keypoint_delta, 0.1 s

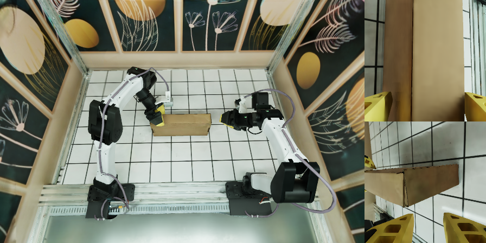R 193 780 438, -67 67 31, 71 70 0, 30. L -84 801 461, 50 78 -38, 1 -45 -89, 68. Camera 951, 1 87 49, 100 -1 0

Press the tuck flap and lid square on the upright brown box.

R500500500497497500503503500 L500501502498504504497500496
